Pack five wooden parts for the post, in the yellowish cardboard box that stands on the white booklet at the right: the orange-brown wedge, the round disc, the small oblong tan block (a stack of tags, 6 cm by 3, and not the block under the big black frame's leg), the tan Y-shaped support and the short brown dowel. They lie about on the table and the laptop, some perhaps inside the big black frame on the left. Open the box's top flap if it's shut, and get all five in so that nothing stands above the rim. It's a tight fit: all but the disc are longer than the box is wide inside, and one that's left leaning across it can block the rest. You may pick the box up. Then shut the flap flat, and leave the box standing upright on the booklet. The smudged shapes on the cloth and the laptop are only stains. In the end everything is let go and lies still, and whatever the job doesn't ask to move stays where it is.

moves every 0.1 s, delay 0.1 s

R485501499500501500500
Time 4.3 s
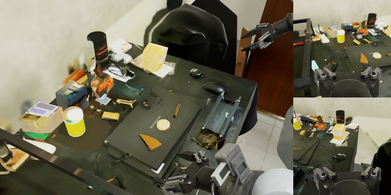C545 R590657481422560516521502598090e718614411 L513654344441556558571500571090e642607269

R469502499500502500500
R449499496501503502500e481531531
R439500495502505503500e484523557
R434501491501504503500
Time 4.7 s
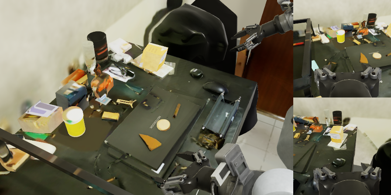C545 R577659482423560522528501596090e712621421 L513654344441556558571500571090e642607269

R436504490500504501500
R436504492501505502500e456522575
R436505492502505502500
R437509495501504502500
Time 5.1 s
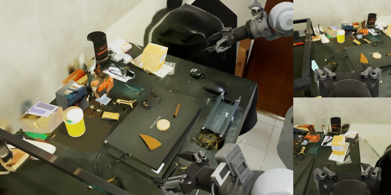C545 R552660480424557530537500593090e699630448 L513654344441556558571500571090e642607269

R436511498500504502500e434533519
R453517504500504501500e453518517
R468519506500502502500
R487514506
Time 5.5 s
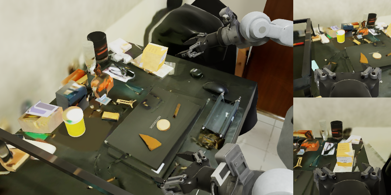C545 R530664480424555535542501591090e678641456 L513654344441556558571500571090e642607269

R496506502
hold
hold
R493503502
R487508505
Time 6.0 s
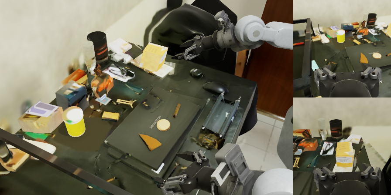C545 R528667481424555535542501591090e675641458 L513654344441556558571500571090e642607269

R481513508e482497520
R478516510e479495525
R477518513
R477519512
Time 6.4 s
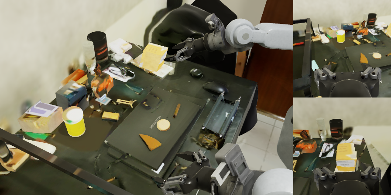C545 R521671484424554535542501591090e669641462 L513654344441556558571500571090e642607269

R476518512e476499514
R476518512e475496516
R482515511
R487512507
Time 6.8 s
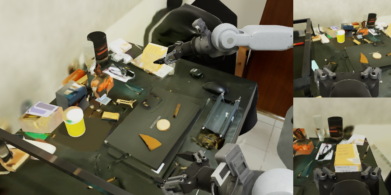C545 R510679489424554535542501591090e659640467 L513654344441556558571500571090e642607269

R492505503
R497502502e496497506
Re499497505
hold
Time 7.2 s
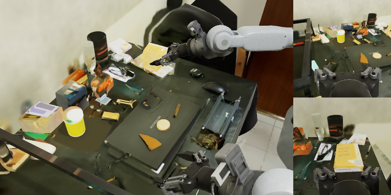C545 R508681489424554535542501591090e656640468 L513654344441556558571500571090e642607269

hold
hold
R501500501501500499460 L497498513497503501490
R501500501500500499460 L494495527494505503490
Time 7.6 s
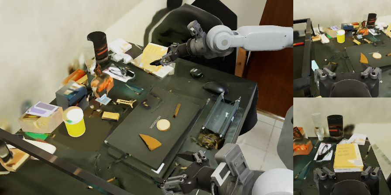C545 R508681489424554535542501591090e656640469 L513654344441556558571500571090e642607269

R500499500500500500460 L491489543490512506493
R499499499500500500460e499493511 L491489549486517508500e422501464
R500499499500500500460e499491513 L490488548484520509500e404488460
R500499499500499500460 L494491546484522508500
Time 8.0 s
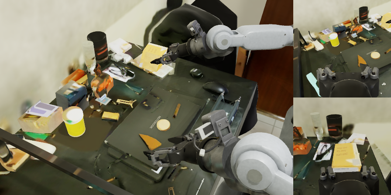C545 R508681490425555536543500590064e656639471 L509651359446563557581518556081e616607258

R500486499 L493492542484522509500
R499474499 L494495538483523509500e378425492
R497461489506496500490 L494495535484523508500
R497455479511491499490e496482523 L492494534485523509500
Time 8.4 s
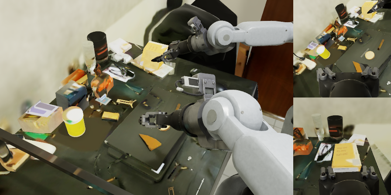C545 R509676489425556535542498591064e656637474 L506648376457570557590537523081e569582250

R497468462513488498490e495481524 L491495533486523509500
R498480455515487498490 L491497530484524510500
R499493447515486497490 L494497531486525509500
R500494451516487497490 L497496533488525508500
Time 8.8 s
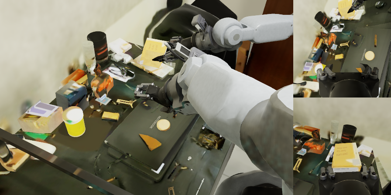C545 R508667477422553534529482594064e654632480 L504646388466576556587548489081e537544268

R499494450515488497490e480494509 L496495534489524509500
R498494447514488497490e475494509 L498495535490524508500e483464557
R498493457511491498490 L500496536491525507500e487470553
R498495466507494499490 L498496535492526508500
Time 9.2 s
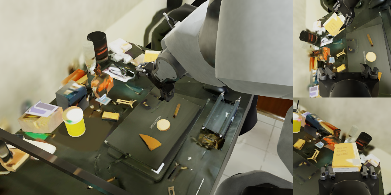C545 R509666456419549532510458590064e647630482 L504644404479582553568551447081e526526293

R498496482503497500490 L499496537493526508500
R498496493 L500496538494525507500
R499496499e491487512 L501495540495525507500
R499496499e488484515 L500496541495525507500
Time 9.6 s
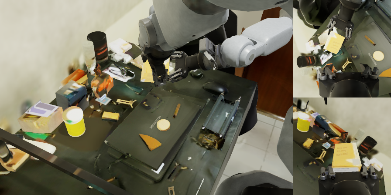C545 R509666450419549531506454589064e642629484 L505643419491586551537550422081e523519312

R498495500 L500499544496525506500
R499497499 L500502547497525506500e491509545
R499497500e492487510 L499509537498519504500e491514536
R499496500e489483513 L500514528500513503500
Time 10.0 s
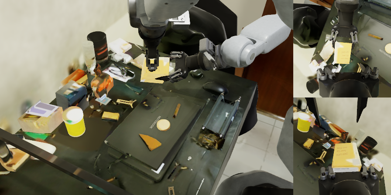C545 R509666449418549531506454589064e639625487 L506643433500588548506547412081e521519329

R498495501 L499511513500506502500
R499497499 L501505504
R499497500
R499497500
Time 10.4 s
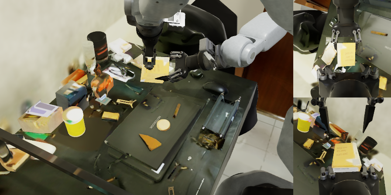C545 R509665449418549531506454589064e636621490 L506646440503588547495547412081e519522336

R499497500
R499497500
R499497500
R499497500
R499498500
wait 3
L506508503
L513517506
L515522507499499500500
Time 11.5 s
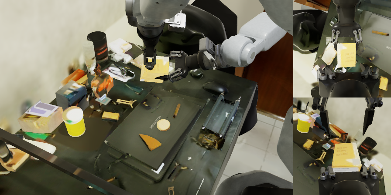C545 R509665449418549531506454589064e636621490 L507648441503588547495548412081e518523337

L511521507
L506518508
L502517508e492518507
L500510505e494513501
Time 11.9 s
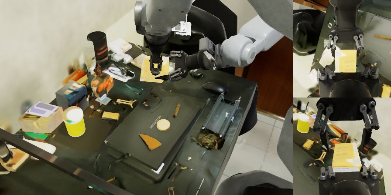C545 R509665449418549531506454589064e636621490 L511656445502588547495547412081e517527343

L500503502
L497499500
L498500499
hold
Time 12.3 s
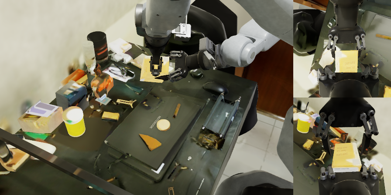C545 R509665449418549531506454589064e636621490 L511658446502588547495547412081e516530343

hold
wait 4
L500500499500500500478
L500500500500500500478
L500500500500500500484
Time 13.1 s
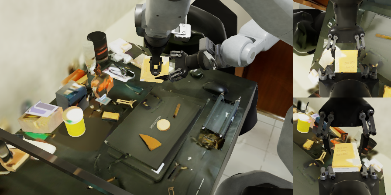C545 R509665449418549531506454589064e636621490 L511658446502588547495547412069e516530343

L500500500500500500495
L500500500500500500495
L500500500500500500495
L499498499493500501505
L499496498485500501500
R500499502 L499494500482500502500
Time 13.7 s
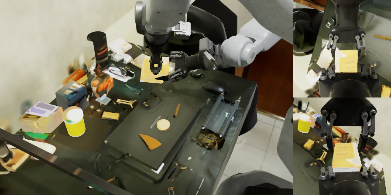C545 R509665449418549530506454589064e635621490 L511658445502590544496544410064e516530344

R500499502 L499494501483500502500e506503527
R500499502 L499494502483500502500e503511525
L500495503483500501500
L500496503482500501490
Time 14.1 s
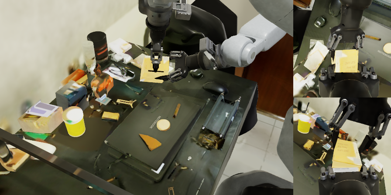C545 R508665449418548531506454589064e635621490 L511655444500599515495515401066e520530358

L499496503482500501490e506521534
L499498504490500501490e500519516
L501501504
R500499498
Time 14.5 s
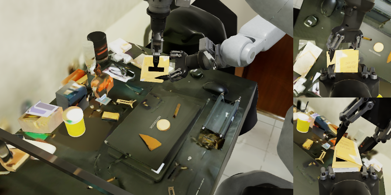C545 R509665450418549531506454588064e636621490 L511654444499600496494496400067e522535368

R500499498
R500499498
R500499498
R500499498
R500499498
R500499498
R500499498
R500499498
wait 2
L500500501501500500514
L500500501501500500508
hold
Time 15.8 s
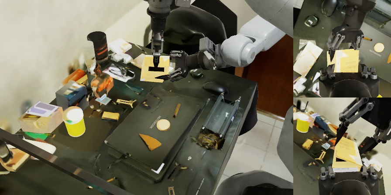C545 R509664450418548531506454588064e636621490 L511654445499600497495497400072e522535368

R500505501
R500505501
R501504501
R501503501 L500496500513500499500
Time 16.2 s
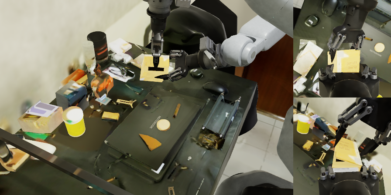C545 R508664449418548531507454589064e636621490 L511654445499600497495497400075e521535365

R501503501 L500494500527500498500
R501503499 L501490496532501497500e472502413
R501504499 L506491495532502497500e478515416
R501504500 L509492496531501496500
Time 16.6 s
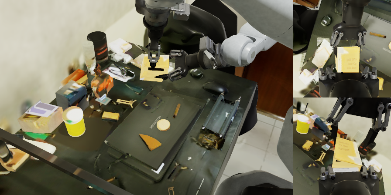C545 R508664450418548531507454588064e636621490 L509652446500596528495528404075e515533346

R501503500 L509492497530501496500
R501503500 L509483503521501497500
R501503499 L509475509512500498500
R501502500 L506468520506501500500
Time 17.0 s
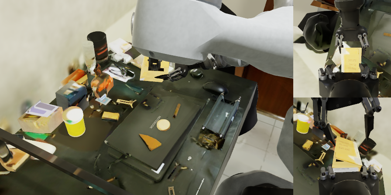C545 R508664450418548531507454588064e636621490 L510647446503576565496565424075e511542320

R500502499 L503468524504500500500
L501476529
L501483531
L500491521
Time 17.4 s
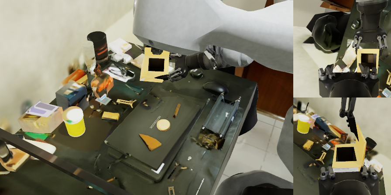C545 R508664449418548531506454589064e636621490 L512636455504573568496568427075e511539322

L500495509
L500499502
hold
hold
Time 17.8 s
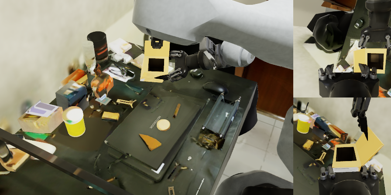C545 R508664449418548531506454589064e636621490 L512635459503573568496569427075e511539325

hold
L500489491500500500467
L499478480500500500467
Re493488508 L494471464498502502476
Re490484510 L493472453495504504493
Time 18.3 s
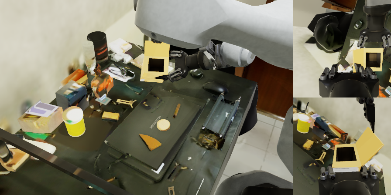C545 R509665449418549531506454589064e635621490 L512630453504573568495568427046e513536320

R500497501493500501490 L490487445491507507500
R500498498484501501490 L489500443488510509500
R500496496477502502490 L489516443486511509500
R500495493473502502490e518490508 L488521446485512509500
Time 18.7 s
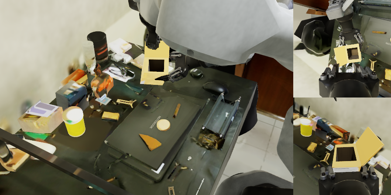C545 R508665447418553522506470595064e636616493 L508627431504583556480556420042e518531306

R501496493470503501490e522491507 L490532451484514508500
R499494493469503501490 L490537457484514508500
R500495493468503502490 L491544460483515507500
R500497495468503502490 L494547463482516506500
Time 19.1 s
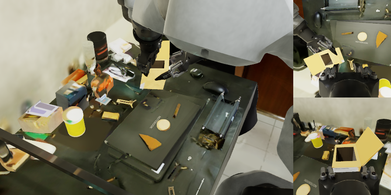C545 R509664442418557499509515598064e644614496 L504640412503593536457533416042e519530305

R501499496470503501490 L493549464483515505500
R500498497472503500490e520506495 L493549464483515504500
R500499498476503500490e517508493 L494551466485513502500
R500499499479503501490 L494552469486512501500
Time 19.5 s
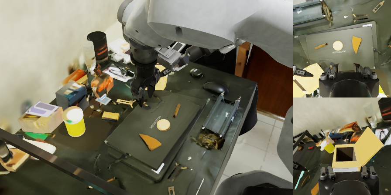C545 R509663438418552477511555583064e652614495 L502659398501599512437510423042e515533315

R500500501489502501490 L497545479490508500500
R500502504 L499536490494505500500
R500499503 L499518497497502501500e498502518
R500499502 L500506498e501495511
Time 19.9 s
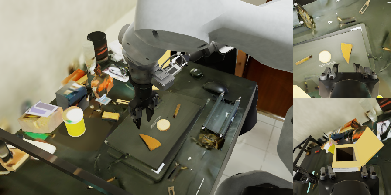C545 R509663438417548472513566574064e655615494 L501674391501600501429501430042e511539322

R500499502 L498499499
hold
hold
hold
hold
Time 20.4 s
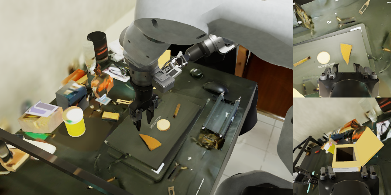C545 R509663438417548472513566574064e655615494 L501676391501600499429500430042e511539325

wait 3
L500511498
L501522495500498500500
L503526494
L502523496e497508513
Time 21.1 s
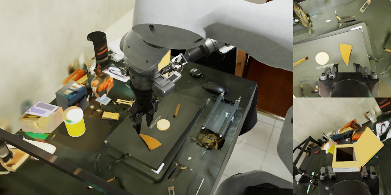C545 R509663438417548472513566574064e655615494 L501680390500600500430500429042e511541326

L500516499e499502514
L499511497
L499507498
L500506498
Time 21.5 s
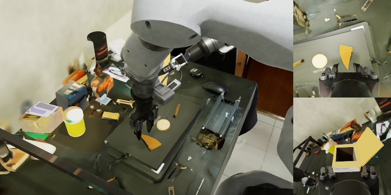C545 R509663438417548472513566574064e655615494 L501686390500600500430500429042e510542330

L500503499
L500502499e501497506
Le501496506
hold
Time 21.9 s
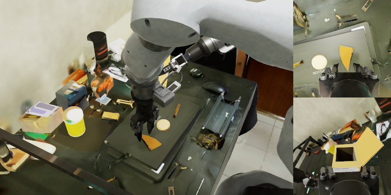C545 R509663438417548472513566574064e655615494 L501687389501600499430500429042e510543331

hold
hold
hold
L500500500500499500460
L500500500500499500460
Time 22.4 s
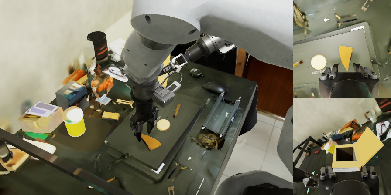C545 R509663438417548472513566574064e655615494 L501687389501600499430500429042e510542331

L499500500500500500469
L499500500500500500481
L500500499500500500481
L501500499500500500481
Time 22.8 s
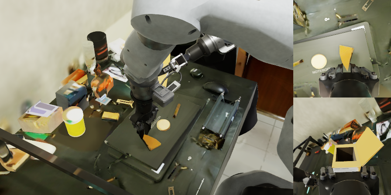C545 R509663438417548472513566574064e655615494 L501687390501600500431500428019e510541331

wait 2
L500485499
L500470500
L500457515504504499490
L502452529508507499490
L503452541511509499490e512473498
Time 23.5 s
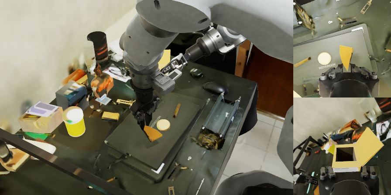C545 R509663438417548472513566574064e655615494 L502677391502600501429502430019e512536328

L505456546512511499490e511475504
L503460546512512500490
L503461546513512500490
L504461548514512501490
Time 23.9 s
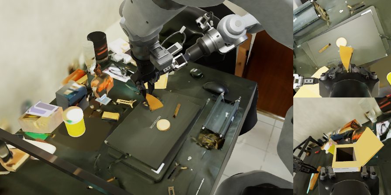C545 R509663438417548472513566574064e655615494 L504658411505598519418515445019e516527328

L504461548514512501490e508486505
L505461549515511502490e509483511
L502463548514511503490
L504473551513511503490
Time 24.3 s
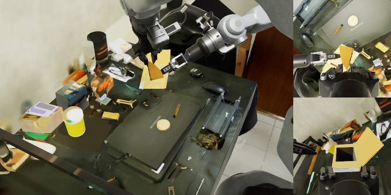C545 R509663438417548472513566574064e655615494 L506642431508592538410523464019e518523329

L505480558513510503490
L508504556512509502490e496512535
L507522554511508503490e493522539
L506535529505505502490
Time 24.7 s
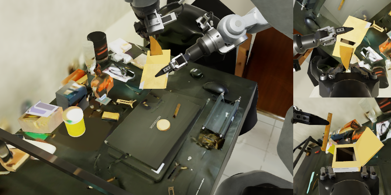C545 R509663438417548472513566574064e655615494 L507637454510584554405524481020e517526337

L505533513
L502518504
L501508501
hold
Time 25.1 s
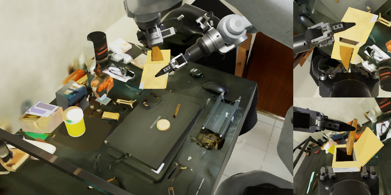C545 R509663438417548472513566574064e655615494 L509647460512582556404524485020e515532345

hold
hold
hold
hold
hold
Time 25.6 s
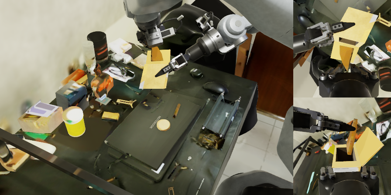C545 R509663438417548472513566574064e655615494 L509647460511582556404524485020e515533345

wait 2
L499501498501499499490
L499503497
L499509491
L499514487
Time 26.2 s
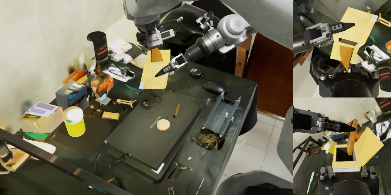C545 R509663438417548472513566574064e655615494 L508648460511582557404524485020e514534344

L499517484
L500517484
L500516485
L500516485
